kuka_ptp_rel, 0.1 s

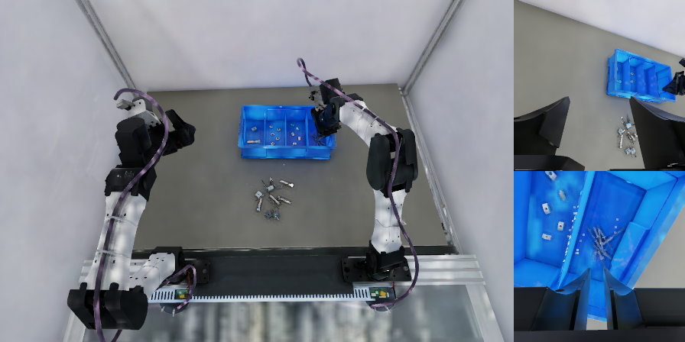R joints 14 122 100 -43 -1 -4, 469 -186 76, 41 13 -91, 31 -95 0, 17. L joints -2 56 59 -25 7 -23, 332 267 300, 92 -14 -37, 2 -92 39, 84. Camera -149 21 952, 47 3 -88, -1 -100 -4

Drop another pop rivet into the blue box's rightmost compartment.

R: PTP_REL {A1 0.97, A2 0.07, A3 2.76, A4 -3.84, A5 -1.39, A6 -4.11}
R: GRIP(17.6)
L: GRIP(84.4)
